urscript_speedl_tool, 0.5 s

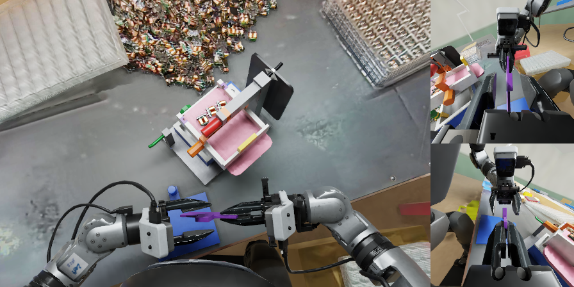R 20 611 52, -99 10 -8, -11 -33 94, 4. L -15 604 47, 97 16 16, 9 34 -94, 40. Camera 718, 0 96 28, 100 0 0

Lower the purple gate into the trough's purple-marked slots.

speedl(in_tool([0.000, 0.000, -0.001, 0.00, 0.00, 0.00]), a=5) # right
rq_move(255) # right
speedl(in_tool([0.000, 0.001, 0.000, 0.00, 0.00, 0.00]), a=5) # left
rq_move(124) # left
